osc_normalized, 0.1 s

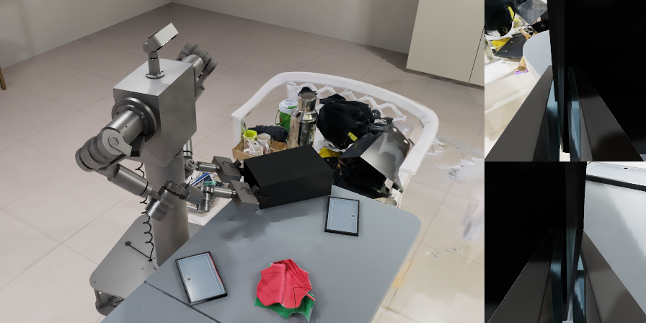R 379 153 54, 72 57 -40, 62 -78 0, 4. L 241 312 51, 69 61 -38, 66 -75 -1, 4. Camera 878 -1468 1406, -29 77 -56, 94 35 0

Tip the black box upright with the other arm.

[0.000, 0.001, 0.028, -0.001, -0.004, -0.003, 1.00, 0.000, -0.001, 0.030, -0.003, -0.005, 0.004, 1.00]
